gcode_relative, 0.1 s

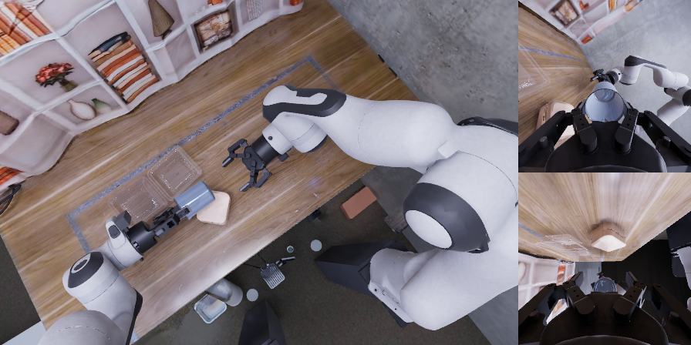R 514 -12 155, 0 91 -43, -100 1 2, 85. L 512 149 199, 2 -100 -8, -46 -8 89, 67. Camera 293 56 1042, 21 -15 -97, -59 -81 0

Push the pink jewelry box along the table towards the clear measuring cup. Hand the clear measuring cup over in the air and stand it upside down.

T1 G91 G1 X0.4 Y-2.3 Z6.2 A2.7 B0.1 C-0.2 S85.0
T2 G91 G1 X-0.7 Y-7.1 Z-0.6 A-0.3 B0.1 C0.0 S26.7
